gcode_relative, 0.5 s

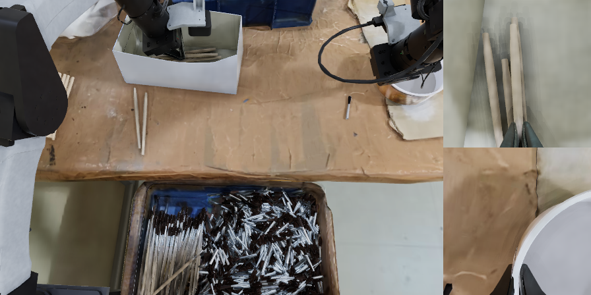R 444 -278 42, 33 -2 -94, 21 -97 10, 6. L 494 128 29, 6 -34 -94, -99 -13 -1, 6. Camera 59 10 553, 39 4 -92, 4 -100 -2

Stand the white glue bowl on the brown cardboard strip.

T1 G91 G1 X-0.1 Y1.1 Z-0.9 A0.0 B0.0 C0.0 S0.0
T2 G91 G1 X-0.4 Y0.5 Z-0.5 A0.0 B-0.1 C0.2 S0.0
